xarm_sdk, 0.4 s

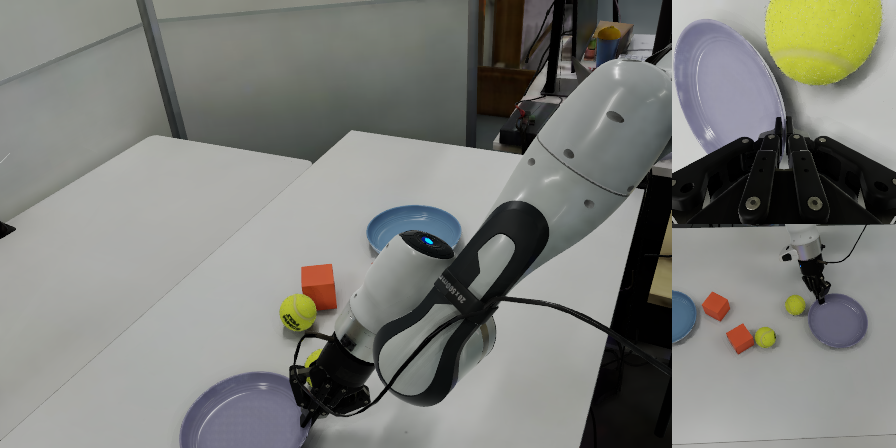R 520 330 28, 37 37 -85, -61 -60 -53, 6. Camera 46 716 760, 58 -60 -55, -76 -65 -9
arm.set_servo_cartesian([519.6, 330.5, 27.6, -148.2, 0.3, -45.4])
arm.set_gripper_position(62)

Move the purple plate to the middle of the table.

arm.set_servo_cartesian([507.0, 294.9, 111.8, -148.1, 0.1, -45.5])
arm.set_gripper_position(2)
